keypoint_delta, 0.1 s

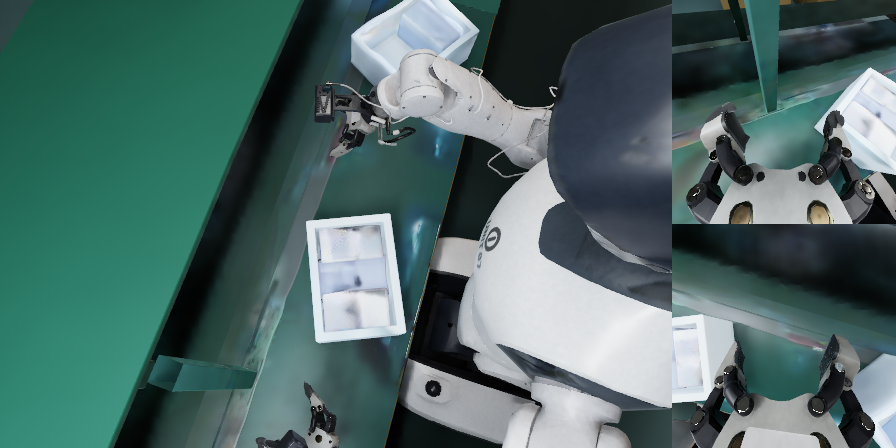R -9 904 465, -67 74 -1, 0 2 100, 107. L -93 879 -98, -68 39 62, 64 -10 76, 107. Camera 1091, 0 96 27, 100 0 0

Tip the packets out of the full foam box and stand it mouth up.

R493489509534516497515521470 L508523493509465506511480541
